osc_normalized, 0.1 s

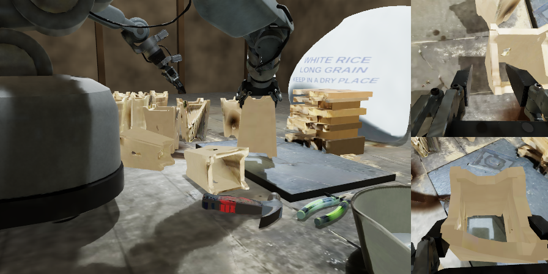R 444 -19 173, 34 63 -69, 88 -48 0, 76. L 409 487 193, 58 -14 -80, -13 -99 7, 43. Camera -80 -835 298, 40 89 -21, 91 -41 0

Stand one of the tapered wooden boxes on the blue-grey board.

[0.019, -0.064, 0.008, 0.001, -0.003, -0.096, 0.31, 0.000, 0.000, 0.000, 0.000, 0.000, 0.000, 0.16]
